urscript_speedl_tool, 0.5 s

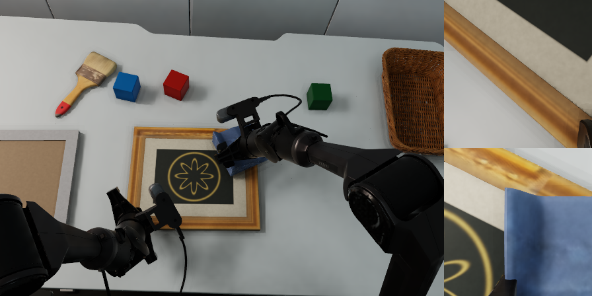R 93 807 376, -18 92 35, 89 0 45, 88. L -138 826 211, -10 87 48, 49 46 -74, 0. Camera 852, 5 91 42, 100 -6 0

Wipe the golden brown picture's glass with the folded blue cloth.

speedl(in_tool([0.091, -0.202, 0.036, 0.01, 0.01, 0.00]), a=5) # right
rq_move(138) # right
speedl(in_tool([0.001, -0.001, 0.001, 0.00, 0.00, 0.00]), a=5) # left
rq_move(255) # left
